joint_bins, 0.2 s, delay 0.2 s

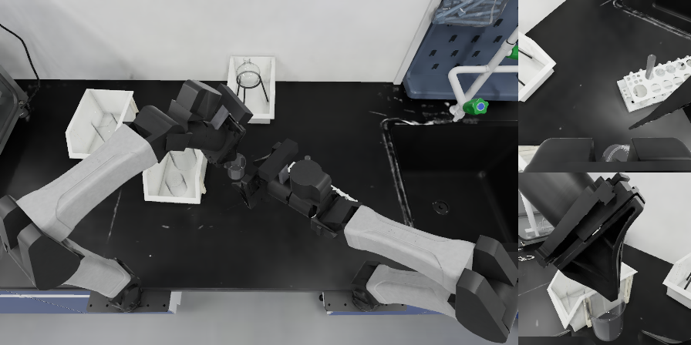R joints 50 63 35 18 -1 0, 238 -2 184, 62 77 -18, 78 -63 -1, 74. L joints -40 85 84 -47 11 12, 276 34 207, 39 -57 -73, -83 -56 0, 6. Camera -141 -31 827, 52 0 -86, 0 -100 0

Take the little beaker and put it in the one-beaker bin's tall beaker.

129 127 129 131 128 127 254 128 128 128 128 128 128 0
